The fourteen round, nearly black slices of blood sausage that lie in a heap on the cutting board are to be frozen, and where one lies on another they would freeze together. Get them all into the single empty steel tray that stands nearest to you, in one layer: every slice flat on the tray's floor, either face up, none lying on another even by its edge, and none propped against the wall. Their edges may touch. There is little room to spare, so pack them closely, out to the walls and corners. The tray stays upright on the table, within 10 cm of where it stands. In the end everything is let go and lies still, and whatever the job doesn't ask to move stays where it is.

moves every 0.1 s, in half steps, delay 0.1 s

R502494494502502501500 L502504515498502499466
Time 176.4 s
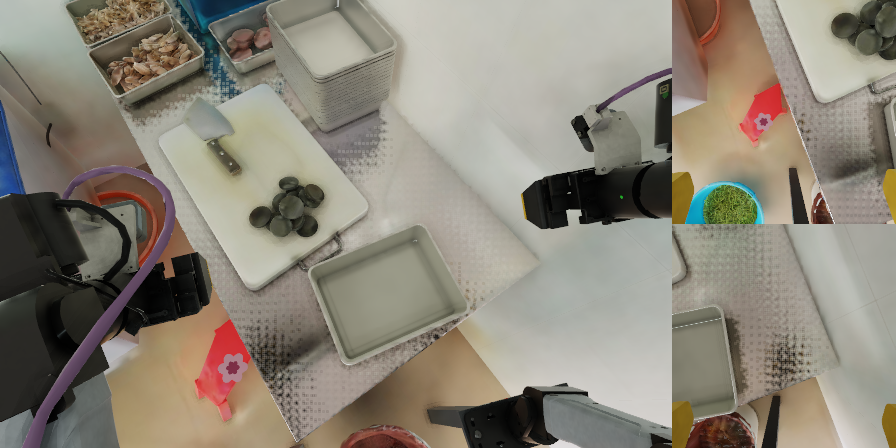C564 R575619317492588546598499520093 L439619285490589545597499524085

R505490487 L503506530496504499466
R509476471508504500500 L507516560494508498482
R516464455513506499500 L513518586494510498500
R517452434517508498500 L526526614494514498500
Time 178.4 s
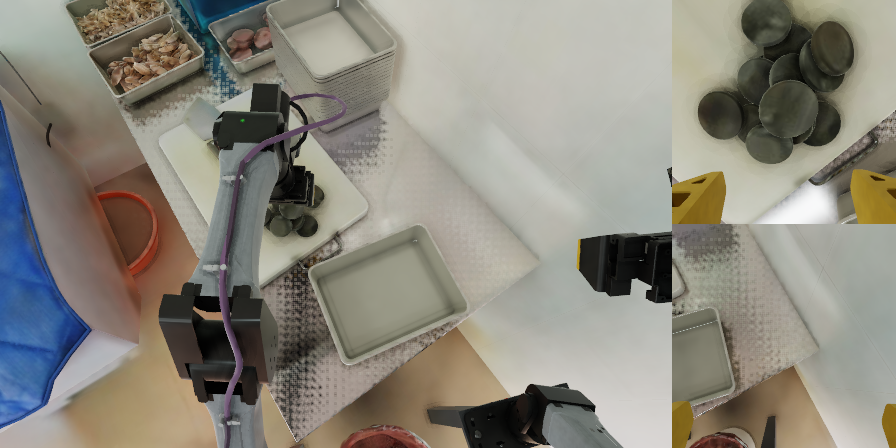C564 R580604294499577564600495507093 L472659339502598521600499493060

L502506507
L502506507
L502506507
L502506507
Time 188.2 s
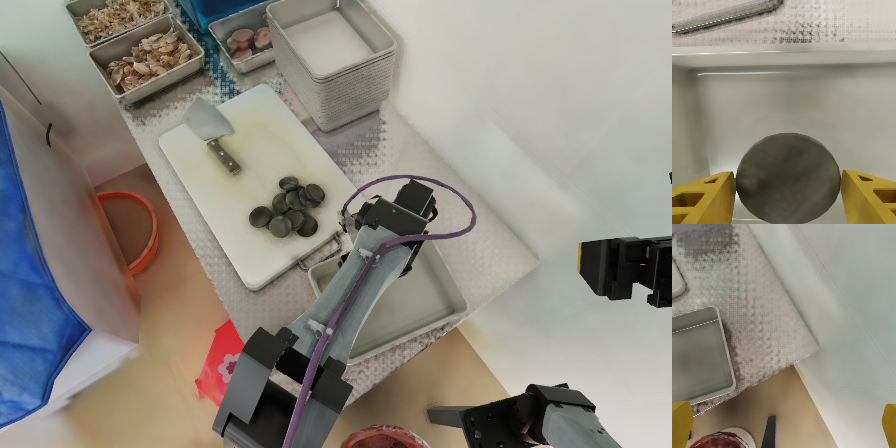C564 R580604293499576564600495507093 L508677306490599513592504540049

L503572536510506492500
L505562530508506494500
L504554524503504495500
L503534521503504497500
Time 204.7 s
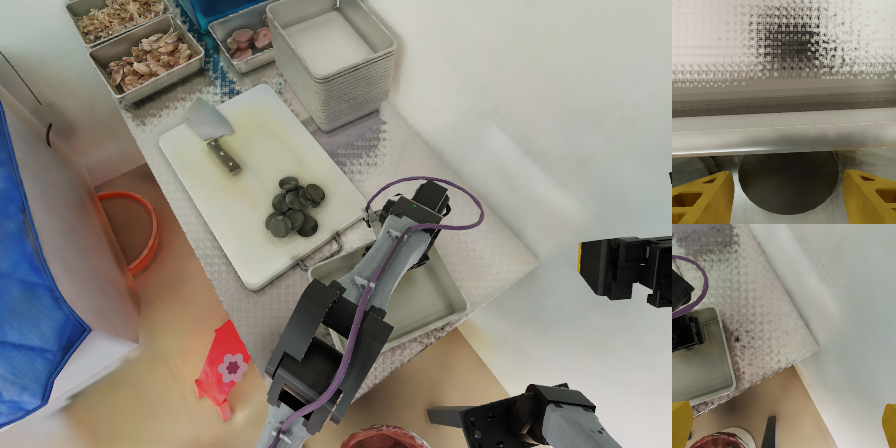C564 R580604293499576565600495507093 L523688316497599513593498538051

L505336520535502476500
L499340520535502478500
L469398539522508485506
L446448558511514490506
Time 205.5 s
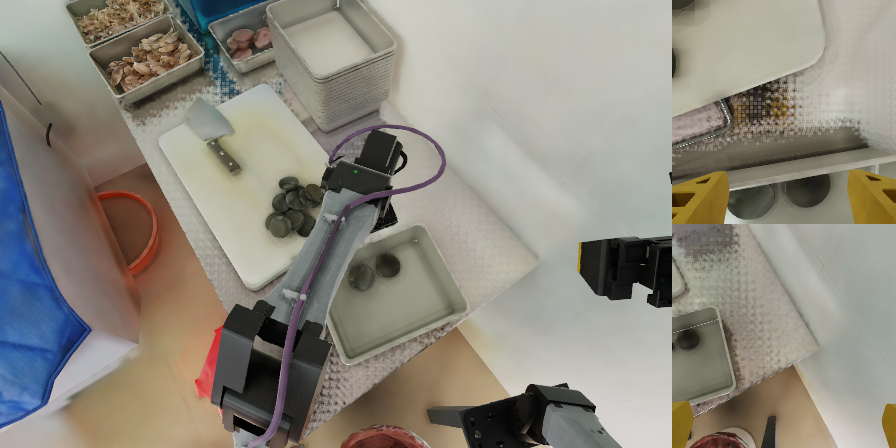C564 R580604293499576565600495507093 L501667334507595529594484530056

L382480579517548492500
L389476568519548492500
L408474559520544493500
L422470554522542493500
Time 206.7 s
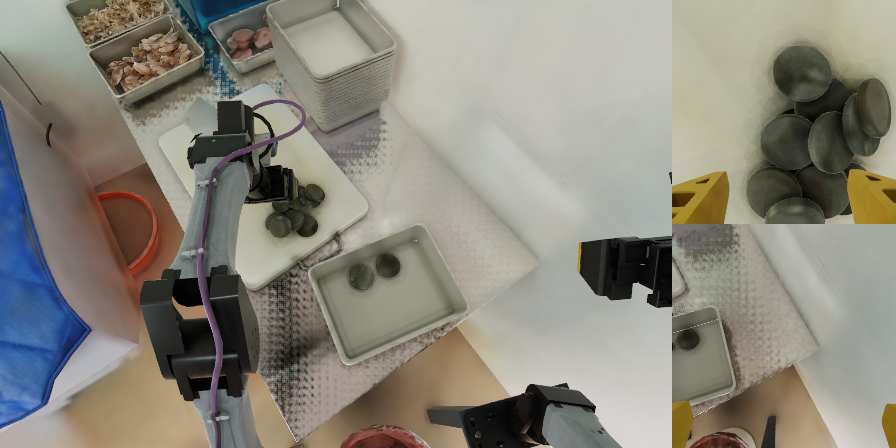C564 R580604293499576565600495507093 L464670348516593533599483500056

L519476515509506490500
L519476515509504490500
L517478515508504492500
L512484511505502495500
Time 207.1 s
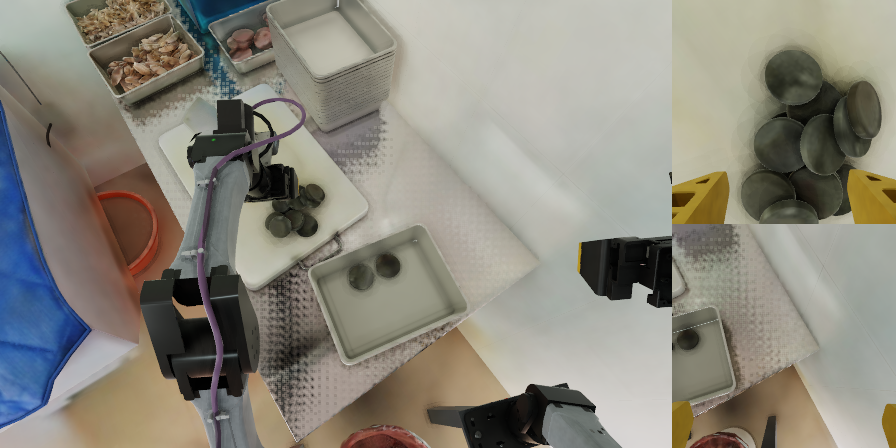C564 R580604293499576565600495507093 L466668349520592535598480498056

L504492507
L501496504
hold
L500504500
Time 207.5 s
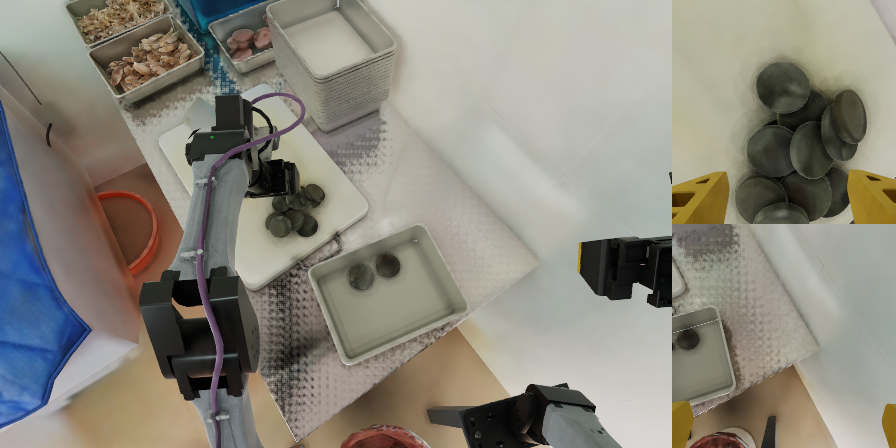C564 R580604293499576565600495507093 L466667350521591536598479497056

L498504499
L498504499
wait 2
L499504498497490497500
L498504493494482492500
L495506486483460485500
L493508480476444479500
L494510469466422471500
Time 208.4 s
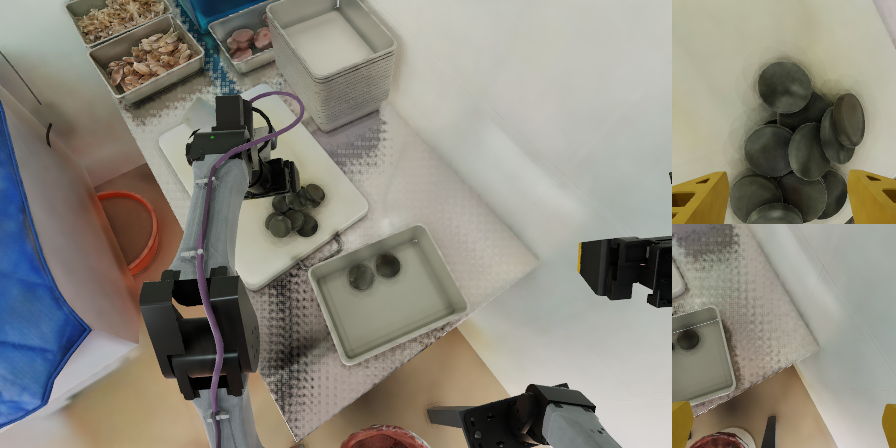C564 R580604293499576565600495507093 L467668350521591535595473514056

L492510459457404466500
L491508454453394465500
L488508451451390465500
L486508451452396469500
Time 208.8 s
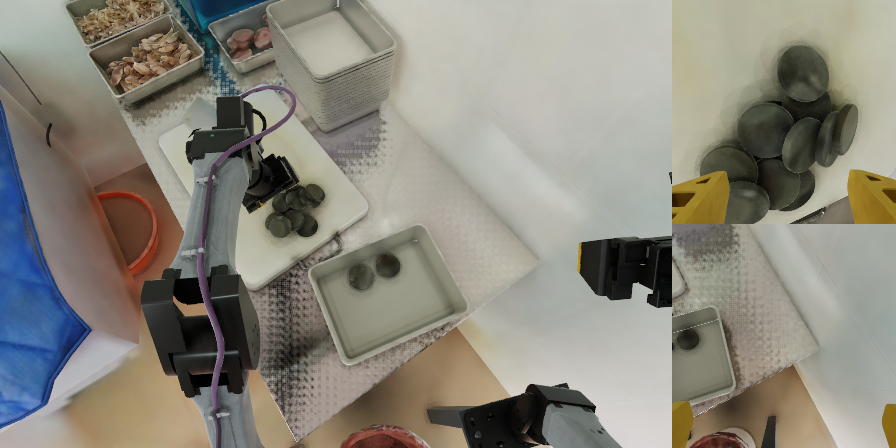C564 R580604293499576565600495507093 L467668347521593529577466554056

L484508450455404474500
L487512455459420481500
L490516460463434484500
L493520465470454490500
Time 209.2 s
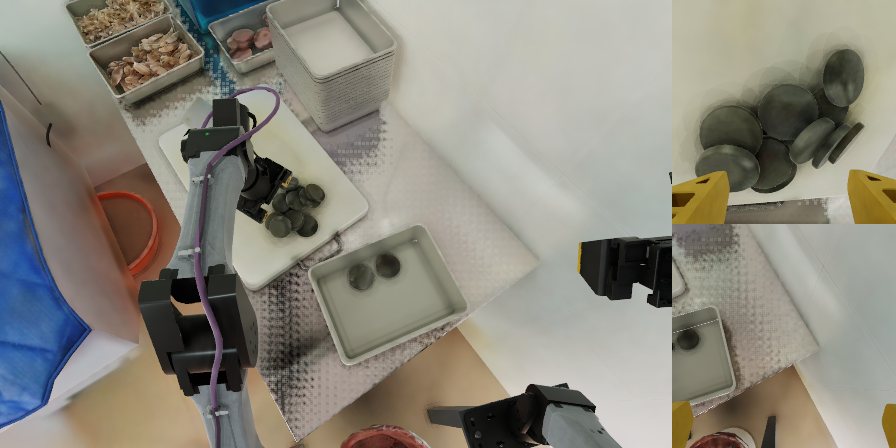C564 R580604293499576565600495507093 L466669344521595523546469583056

L492524469475470493500
L493518471480482497500
L492512473484488500500
L494508476485492500500
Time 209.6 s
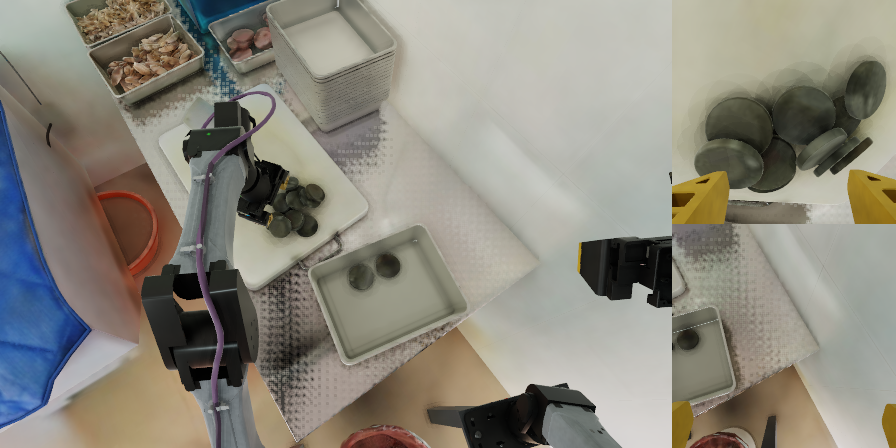C564 R580604293499576565600495507093 L465671343522596520536473589056

L494506476487492501500
L493506478487494501500
L493504478487494501500
L493504480489496501500
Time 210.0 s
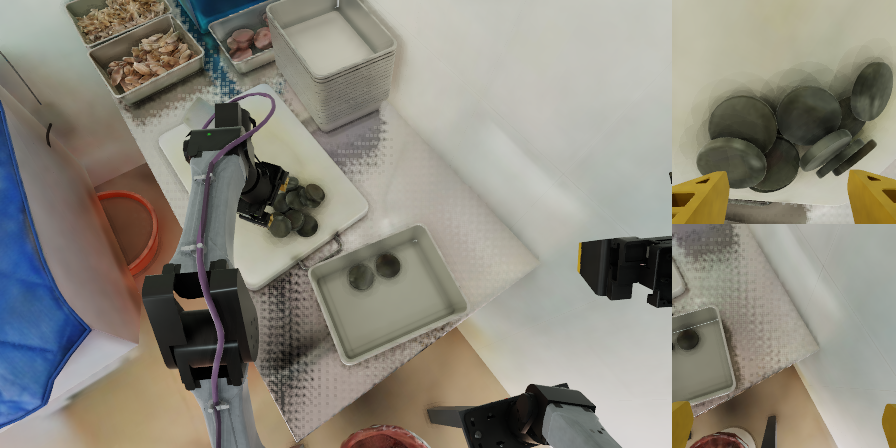C564 R580604293499576565600495507093 L465672342522596518535475590056

L493502486493496502500
L494502492
L495500495
L497500497
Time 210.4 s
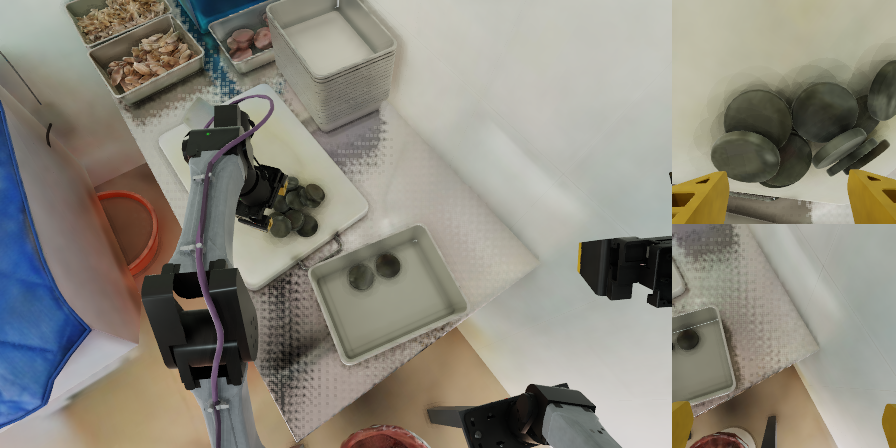C564 R580604293499576565600495507093 L465672340522596515533478592056

hold
hold
hold
hold
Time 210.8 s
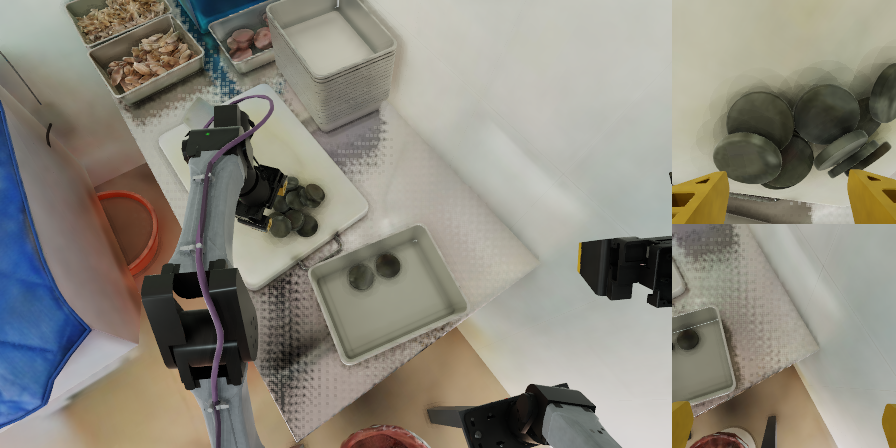C564 R580604293499576565600495507093 L465672340521597515533478592056

L500472500512512503500
L502446501523524506500
L503436503536548513500
L503420511551570519500
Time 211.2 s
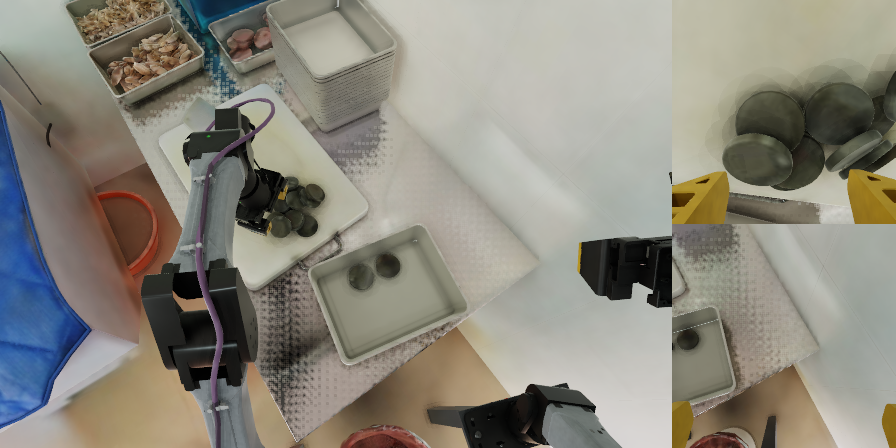C564 R580604293499576565600495507093 L465673337521597514540479589056

L503416519565594529500
L507422522570612539500
L507432520574624548500
L509434523577630555500
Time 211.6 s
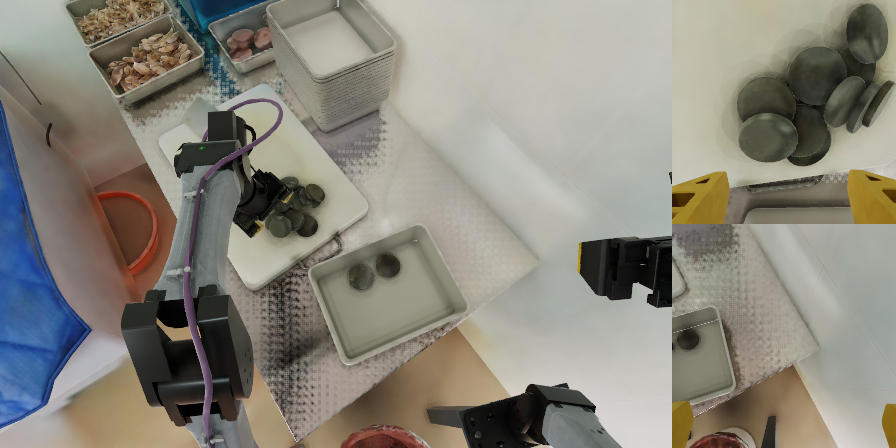C564 R580604293499576565600495507093 L465666334519594528581469549056

L509434523579630562500
L510432525580628564500
L512434526577616563500
L514436526571606562500
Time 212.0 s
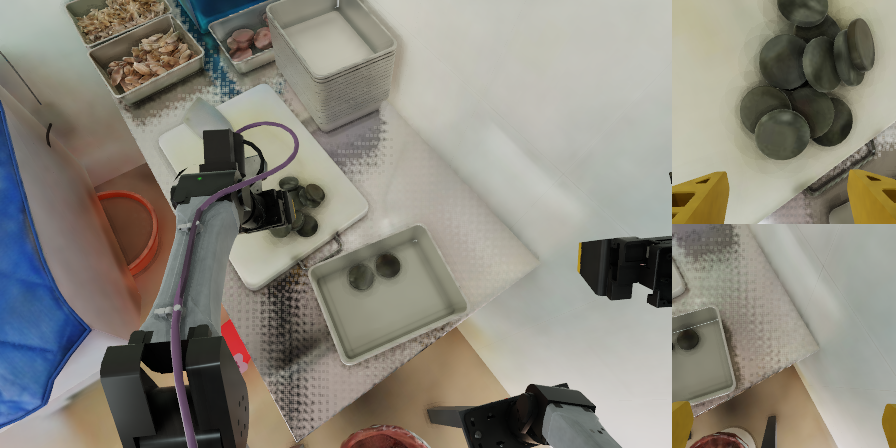C564 R580604293499576565600495507093 L464664331517590541599486490056

L513446528563590553500
L515452529554576547500
L515484531537556532500
L514510533522540520500
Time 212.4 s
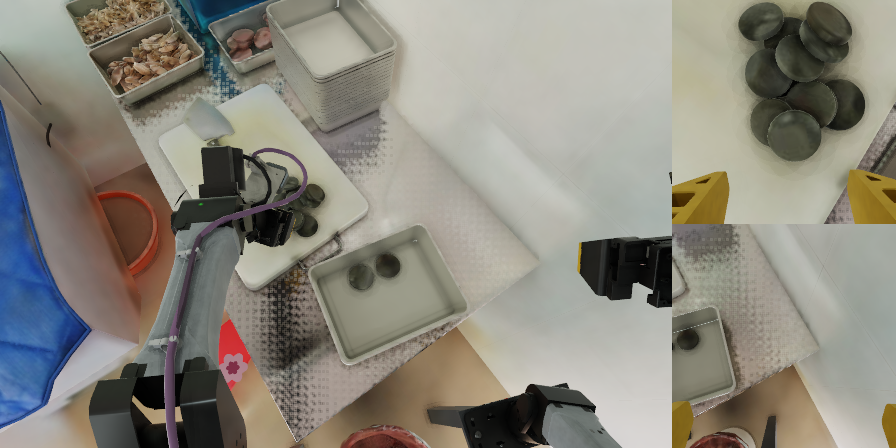C564 R580604293499576565600495507093 L465665331516586548591506458056

L515504531517526513500
L513500528514518508500
L514496526515514504500
L514494524514510504500
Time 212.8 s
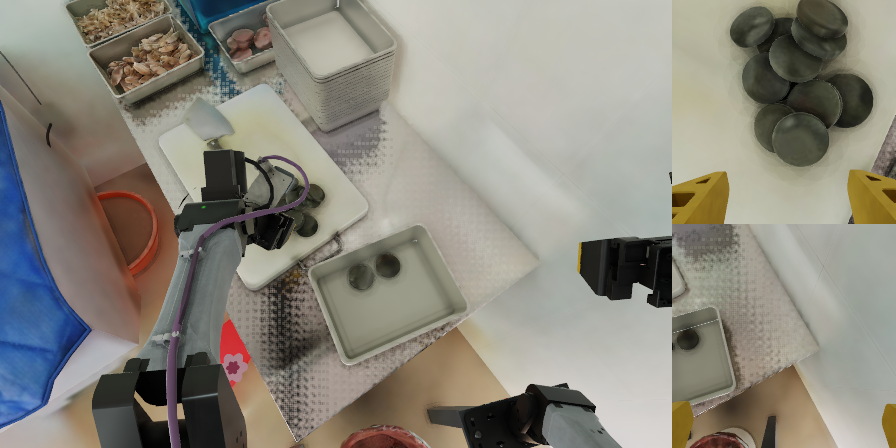C564 R580604293499576565600495507093 L464666331515586548588510454056

L514494524514510502500
L515492522512510501500
L513494520510508501500
L511496515508506500500
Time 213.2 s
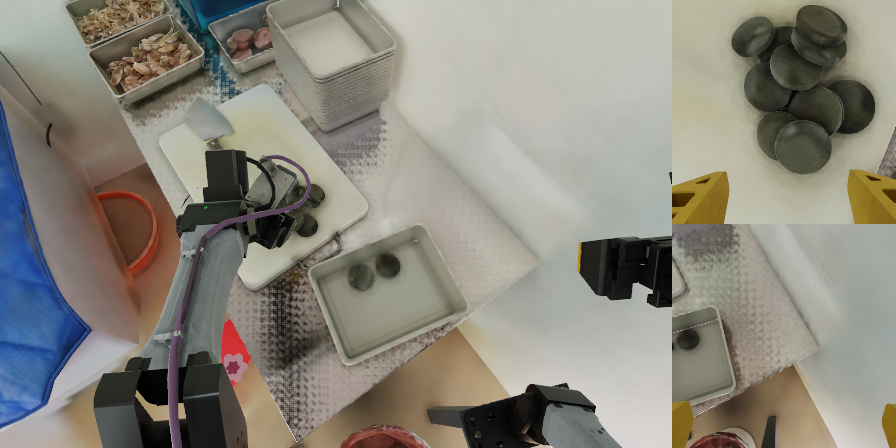C564 R580604293499576565600495507093 L465665333516585551587513452056

L508496510504504499500
L505498505
L504498501
L504498501
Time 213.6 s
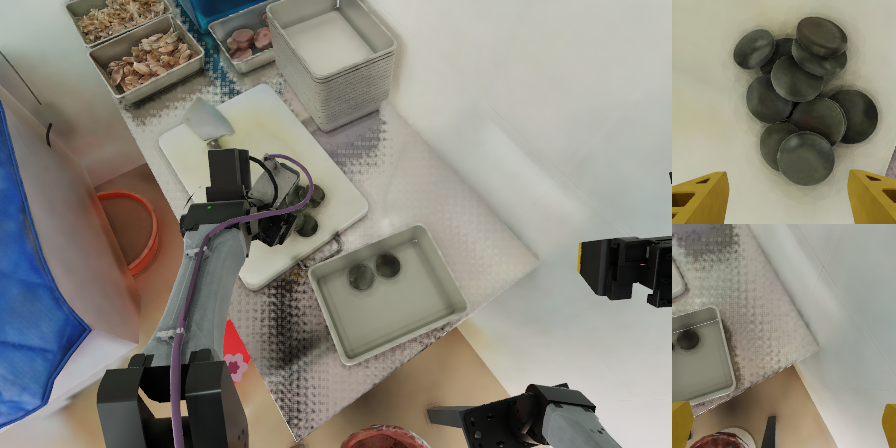C564 R580604293499576565600495507093 L466665334516584552586514451056

L502496501
L502496501
hold
hold
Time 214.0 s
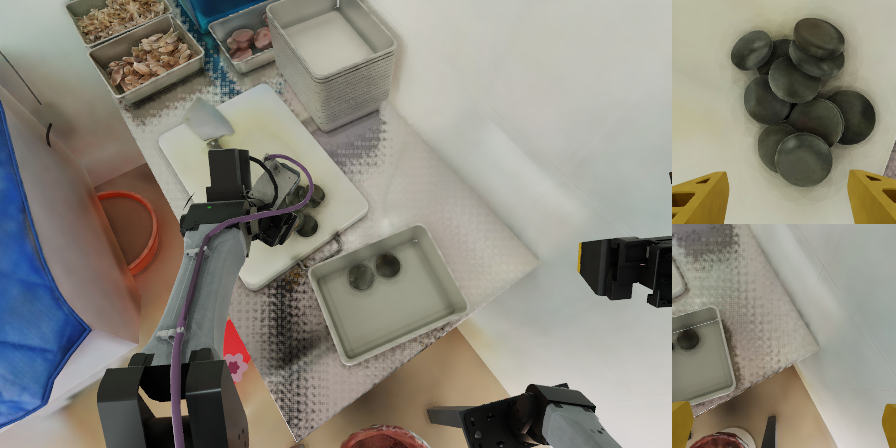C564 R580604293499576565600495507093 L466665334517584552586514450056

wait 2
L502510501498500499507
L503522503496500499507
L505542503492500500500
L507554504488500499496
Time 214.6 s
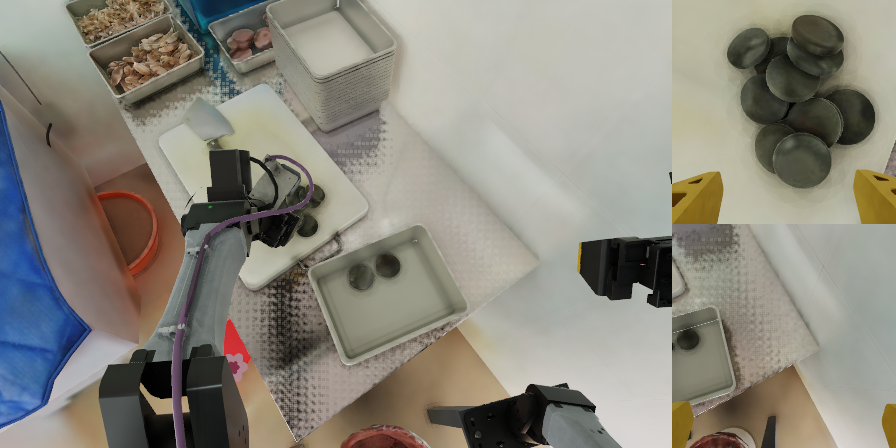C564 R580604293499576565600495507093 L466668334517585550586512450063

L506556502488500499500
L504552501488500499500
L502534501494500500500
L501524502496500499500
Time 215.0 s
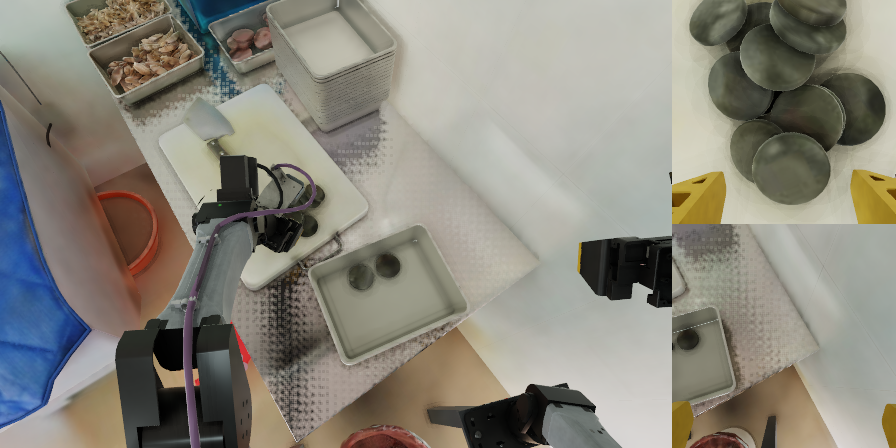C564 R580604293499576565600495507093 L467678334518589542585507449059

L501514502
L501514502498500499500
L500514500
L501516498
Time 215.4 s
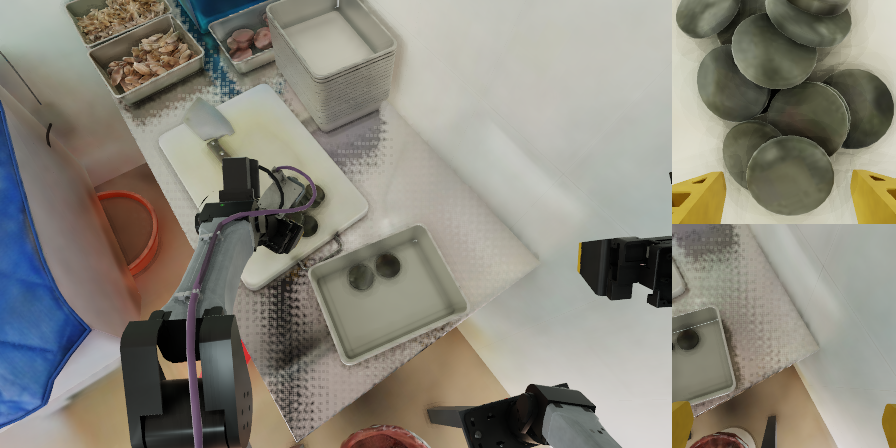C564 R580604293499576565600495507093 L467680334518589541585506448059

L501512498498498499500
L501512498
L501512498
L501512496
